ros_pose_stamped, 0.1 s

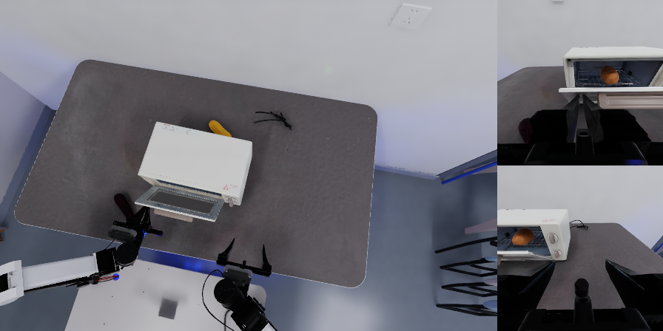R 212 -244 184, 94 -2 -34, -2 -100 0, 93. L 267 132 148, 98 -1 -21, -1 -100 -1, 7. Camera 180 -252 1177, 29 6 -96, 20 -98 0
right_pose: {position: {x: 0.2119, y: -0.2440, z: 0.1835}, orientation: {x: 0.820, y: -0.010, z: 0.573, w: 0.004}}
right_gripper: {position: 0.0935}
left_pose: {position: {x: 0.2672, y: 0.1319, z: 0.1475}, orientation: {x: -0.778, y: 0.009, z: -0.628, w: 0.001}}
left_gripper: {position: 0.0073}

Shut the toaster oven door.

right_pose: {position: {x: 0.2121, y: -0.2438, z: 0.1837}, orientation: {x: 0.819, y: -0.010, z: 0.573, w: 0.004}}
right_gripper: {position: 0.0940}
left_pose: {position: {x: 0.3038, y: 0.1266, z: 0.1763}, orientation: {x: -0.768, y: 0.014, z: -0.640, w: -0.006}}
